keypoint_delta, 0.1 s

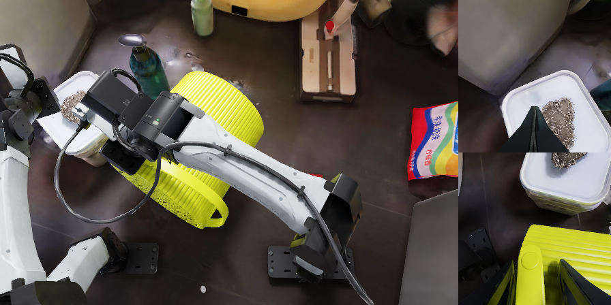R -205 589 211, -53 84 12, 45 16 88, 44. L -388 585 333, -25 68 68, 93 -1 35, 0. Camera 835, 0 94 33, 100 0 0

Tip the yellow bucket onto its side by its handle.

R504479501502501487504505496 L500500500
